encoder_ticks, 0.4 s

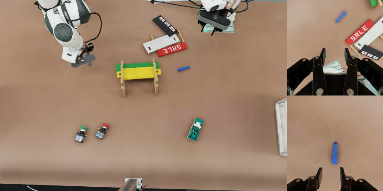R joints 33 4 0 -143 7 130 2, 306 -305 93, -31 -7 -95, 40 -91 -6, 39. L joints -29 -34 -1 -151 -2 117 -5, 304 332 292, -1 0 -100, -44 -90 0, 46. Camera 891 38 1033, -34 -1 -94, -1 100 0
2424,2094,2045,415,2129,3532,2072,39,1715,1657,2032,333,2020,3376,1991,46

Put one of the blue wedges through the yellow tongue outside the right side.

2430,2146,2044,449,2102,3527,2137,39,1715,1652,2032,330,2019,3376,1990,46
